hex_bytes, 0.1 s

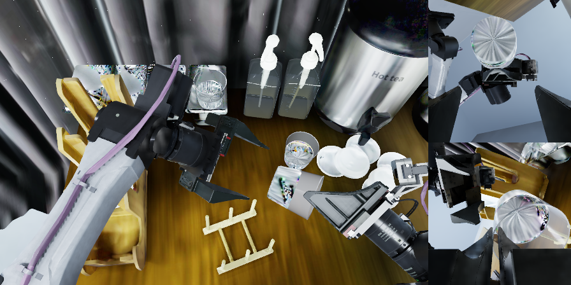R 170 528 210, -68 -5 73, 33 87 37, 5. L 60 506 245, 78 62 3, 36 -49 80, 87. Camera 812, 0 86 51, 100 0 0

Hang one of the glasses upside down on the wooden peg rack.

8017FB800800800800FFF8048007FB800800800000
